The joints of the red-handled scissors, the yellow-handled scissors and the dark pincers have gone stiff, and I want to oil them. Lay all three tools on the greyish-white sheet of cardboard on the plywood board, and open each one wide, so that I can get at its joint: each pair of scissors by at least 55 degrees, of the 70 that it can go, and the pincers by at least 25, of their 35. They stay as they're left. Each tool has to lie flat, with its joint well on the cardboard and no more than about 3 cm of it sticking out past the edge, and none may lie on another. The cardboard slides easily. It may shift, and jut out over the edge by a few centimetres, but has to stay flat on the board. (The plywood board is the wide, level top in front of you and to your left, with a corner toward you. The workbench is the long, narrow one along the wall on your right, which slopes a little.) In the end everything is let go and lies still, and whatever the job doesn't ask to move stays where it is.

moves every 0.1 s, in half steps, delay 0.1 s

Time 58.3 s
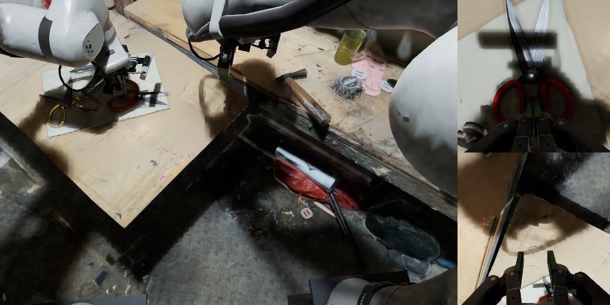C564 R507643378497600501479500402033e553526279 L432670379501600500492500400000e417536285

hold
hold
hold
hold
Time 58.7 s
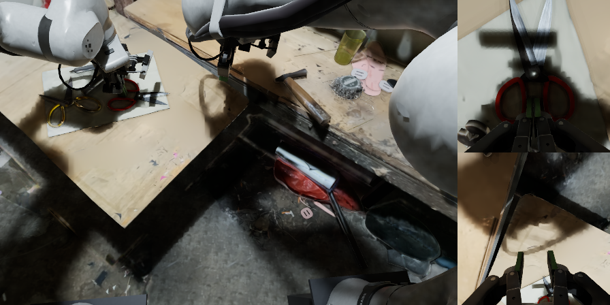C564 R507643378497600501479500402033e553526279 L432670379500600500491500400000e417536285

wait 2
L502498488500478500535
L500500479500456500535
L501500475500450500531
L500500500500500500522
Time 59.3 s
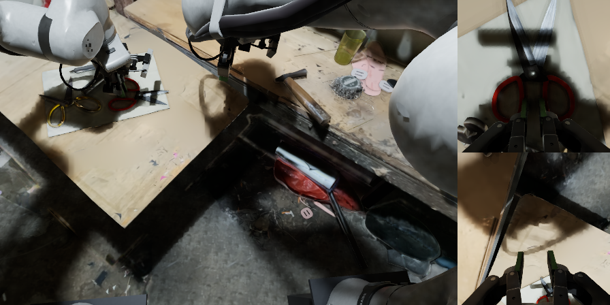C564 R507643378497600501479500402033e553526279 L432670379499600500499500400023e417536285

L500500500500500500512
L500500513
L501502511
L501502511
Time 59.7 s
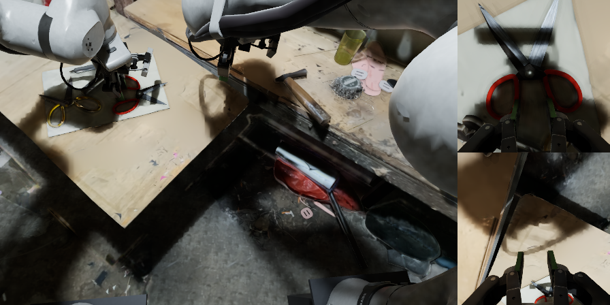C564 R507643378497600501479500402033e553526279 L431669379499600499499499400036e417535285

L501502504
hold
hold
hold
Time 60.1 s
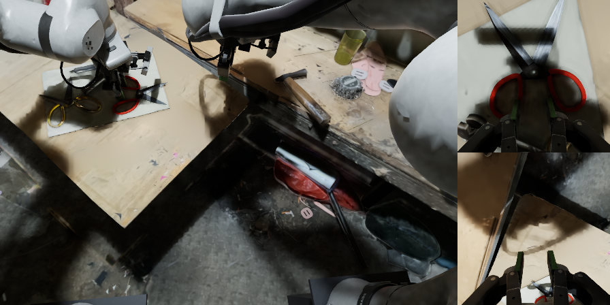C564 R507643378497600501479500402033e553526279 L431669380499600500499500400036e417536285

L502504499499492498485
L502504499499486498485
L503506497499484496489
L504510493499486496500
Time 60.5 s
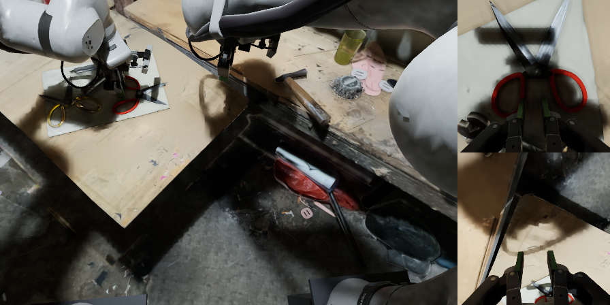C564 R507643378497600501479500402033e553526279 L431669381499600500502500400021e417536285

L504510493499490496500
L502512494499494498500
L502512494
L502512494
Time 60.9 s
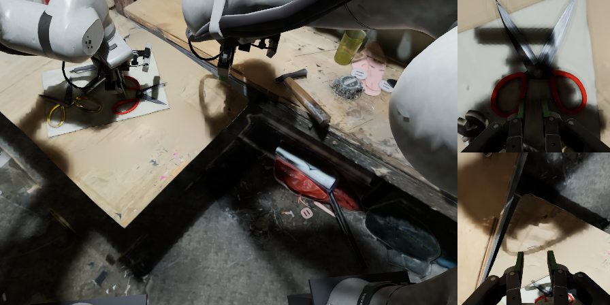C564 R507643378497600501479500402033e553526279 L431669381500600500507500400020e417536285

L502512494
L502512494
L502512494
L502512494
L502512494
L502512494
L502512494
L502512494
L502512494
L502512494
L502512494
L502506494
L502500492
L502500488
L503500482
L503502482
L504504480
L504508480
L504512480
L504514480
L504516480
L504516480
L504516480
L504516480
L504516480
L504516480
L504516480
L504516480
L504516480
L504516480
L504516480
L504516480
L504516480
L504516480
L503506490
L502494499
L501488498
L501480496
L502480494
L502480492
L501482490
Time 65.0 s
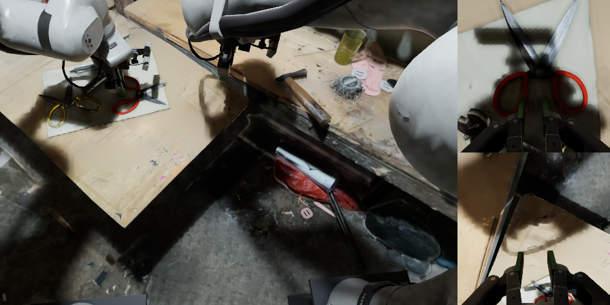C564 R507643378497600501479500402033e553526279 L431669381500600500508500400020e417536285

L502484488
L502484488
L502484488
L502484488
L501488490
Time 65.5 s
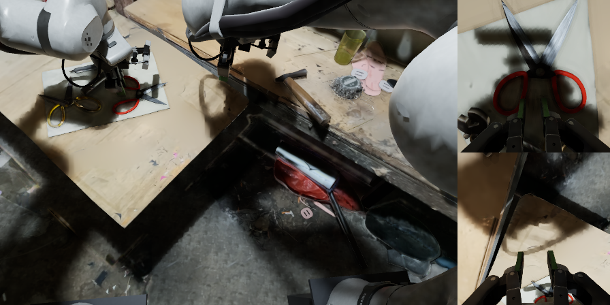C564 R507643378497600501479500402033e553526279 L431667381500600500509500400020e417535285

L501494490
L501498490
L500502492
L501502496
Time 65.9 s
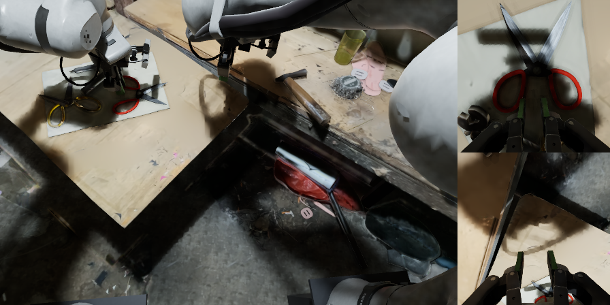C564 R507643378497600501479500402033e553526279 L432666380500600499508499400020e418534284

hold
hold
L499500504
L499500504
L499500504
L499500504
L499502504
L499502504
L499502504
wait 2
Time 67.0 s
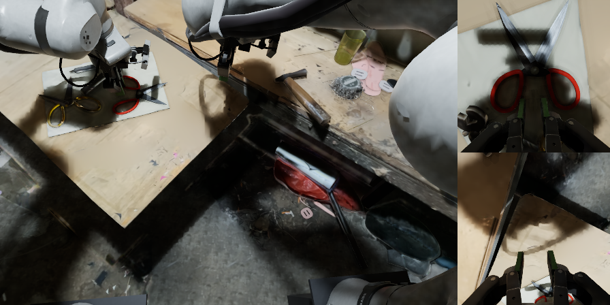C564 R507643378497600501479500402033e553526279 L431666380500600499508499400020e418534284

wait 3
L502504499500500500494
L503506497500500500494
L503516497
L503524497
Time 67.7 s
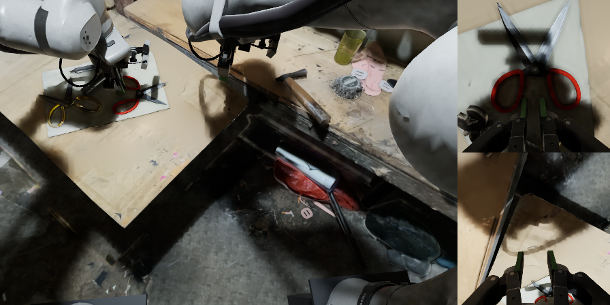C564 R507643378497600501479500402033e553526279 L432667379501600500508500400014e418534284

L501528498
L499528502
L497522503
L494516505
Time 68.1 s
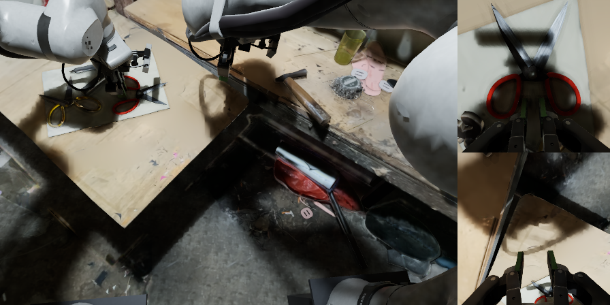C564 R507643378497600501479500402033e553526279 L432670379502600499507499400014e417535284

L494510505
L494508506
L494506506
L496506505
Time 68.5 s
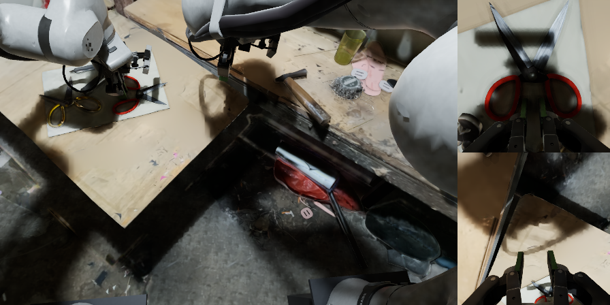C564 R507643378497600501479500402033e553526279 L432670379502600499508499400014e417536285

L496506505
L500504506
L500502506
L501502504
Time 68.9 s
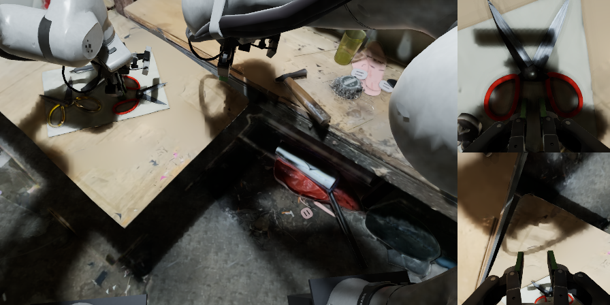C564 R507643378497600501479500402033e553526279 L432671379501600500507499400014e417536285

L501502504
hold
hold
hold
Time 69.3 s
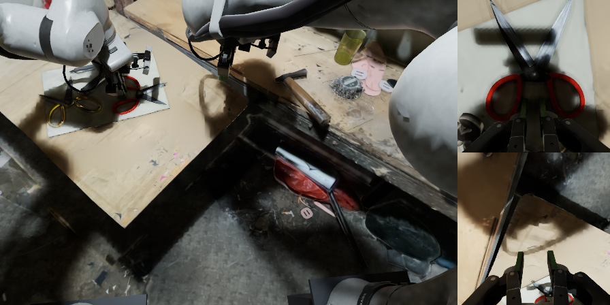C564 R507643378497600501479500402033e553526279 L432671379500600500507500400014e418536285

hold
hold
L501502498500496500521
L501502498500492500521
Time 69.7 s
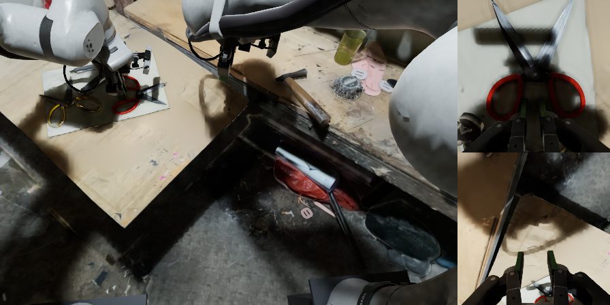C564 R507643378497600501479500402033e553526279 L432671379500600500508500400018e418536285

L501502498500492500518
L500500500500500500508
hold
hold
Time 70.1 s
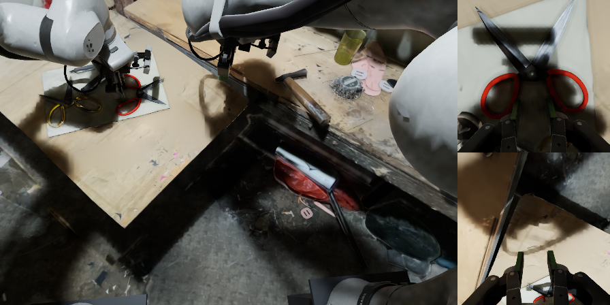C564 R507643378497600501479500402033e553526279 L432671379500600499510499400035e418536285

hold
hold
L494490500500502500494
L488480498500502500494
L483454495501500498500
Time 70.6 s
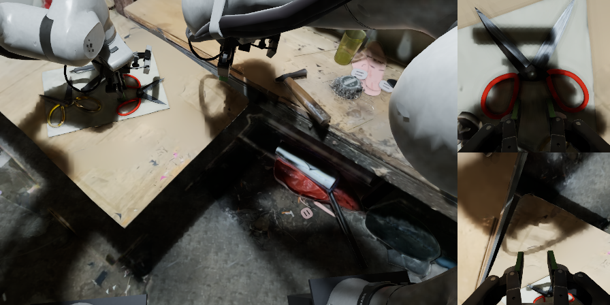C564 R507643378497600501479500402033e553526279 L431671380500600500510500400029e418536285

L481430488501498498500
L467402463504486493500
L457382435506474487500
L439368398508460481500
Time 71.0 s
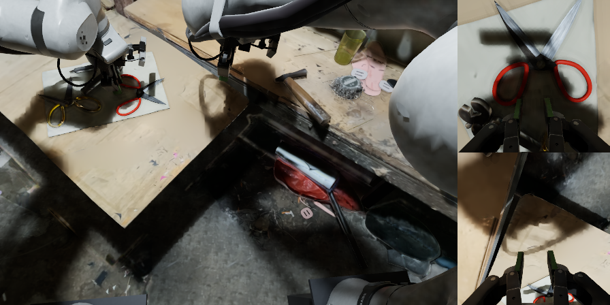C564 R507643378497600501479500402033e553526279 L428663381502600503516503401029e417531280

L427364369511452478500
L421368355511446476500
L421374346511446476500
L430388353510450480500
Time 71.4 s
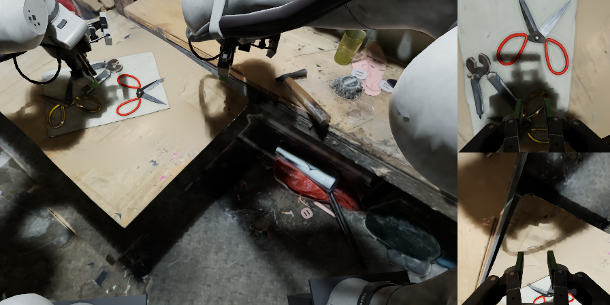C564 R507643378497600501479500402033e553526279 L416645369515598510543503410029e417519264

L439402364508454481500
L455420380505462485500
L466434393502470486500
L479452412501478490500
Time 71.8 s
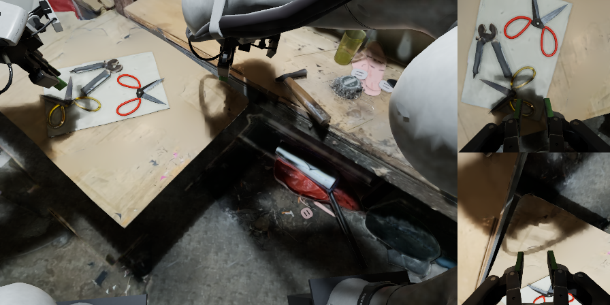C564 R507643378497600501479500402033e553526279 L407632357522596519562501421029e423511248

L484466428500484492500
L494480444499490496500
L499490454
L504494459
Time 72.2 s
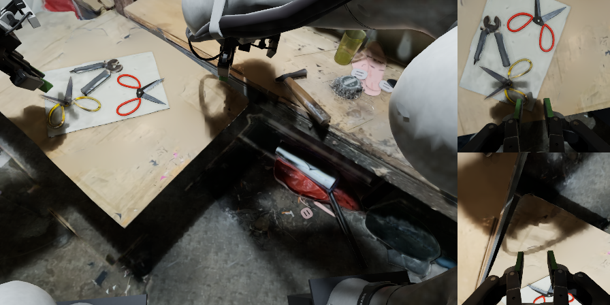C564 R507643378497600501479500402033e553526279 L405628353523595521566501425029e427509243

L503496463
L502496465
L501496469
L501494477
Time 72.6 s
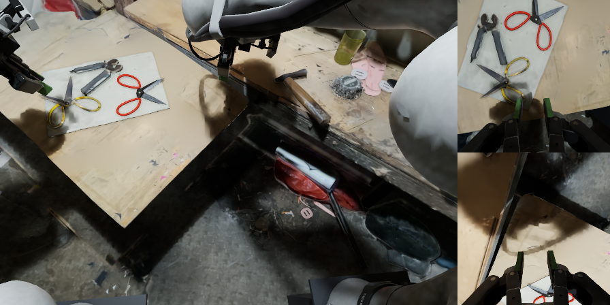C564 R507643378497600501479500402033e553526279 L405628349523595520567499426029e428508241

L502496488
L503498497
hold
L503502505
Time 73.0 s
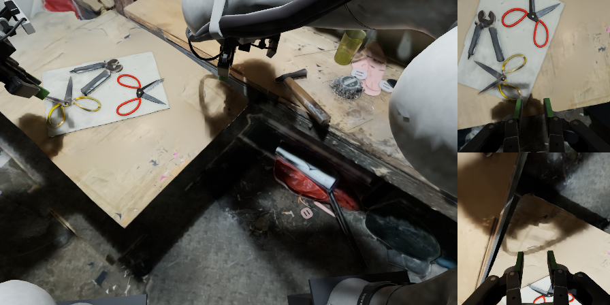C564 R507643378497600501479500402033e553526279 L405627347523595520567500426029e430508239

L500504506
L498504506
L498502506
L498502506
L500502506
L500502506
L500502506
L498502506
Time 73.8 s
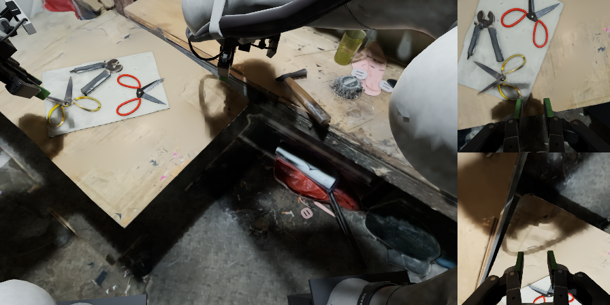C564 R507643378497600501479500402033e553526279 L405627347523595520567500426029e430508239

L498500506
L498500506
L498500506
hold
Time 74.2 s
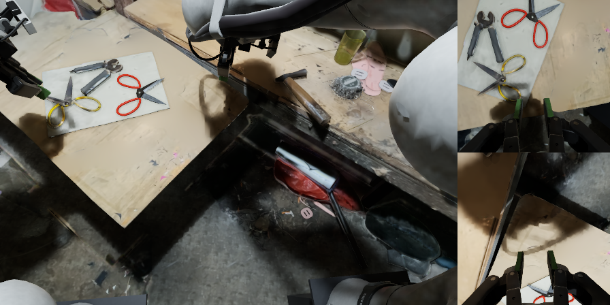C564 R507643378497600501479500402033e553526279 L405627348523595520567499426029e430508239

hold
hold
hold
hold
R500500500500500500540 L499500498500500500540
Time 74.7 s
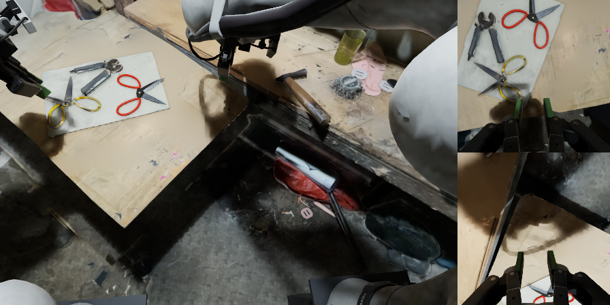C564 R507643378497600501479500402033e553526279 L405627348524595520567499426029e430508239

R500500500500500500540 L499500498500500500540
R500500500500500500540 L499500498500500500540
R500500500500500500540 L499500498500500500540
R500500500500500500532 L499500498500500500534
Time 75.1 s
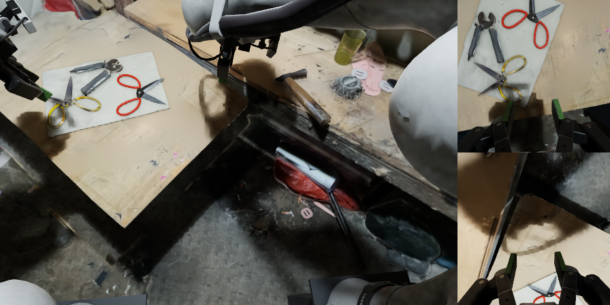C564 R507643378497600501479500402058e553526279 L405627348524595520567499426057e430508239

R500500500500500500523 L499500498500500500525
R500500500500500500514 L499500498500500500515
R500500500500500500505 L501500498500500500506
hold
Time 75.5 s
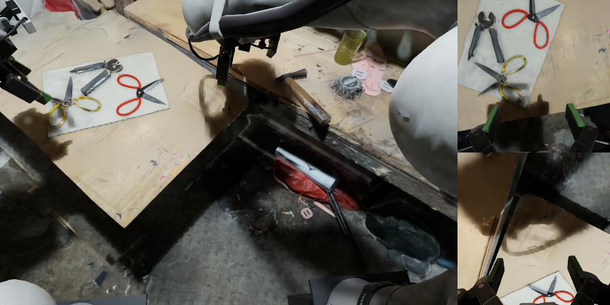C564 R507643378497600501479500402085e553526279 L405627348524595520567499426086e430508239

hold
hold
hold
hold
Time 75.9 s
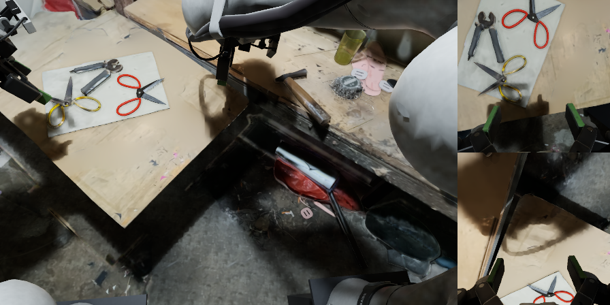C564 R507643378497600501479500402085e553526279 L405627348524595520567499426086e430508239

hold
hold
hold
hold
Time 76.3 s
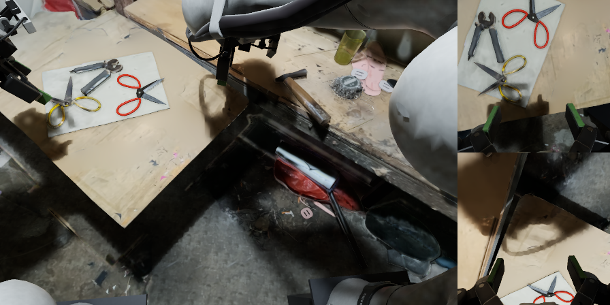C564 R507643378497600501479500402085e553526279 L405627348524595520567499426086e430508239

hold
hold
hold
hold
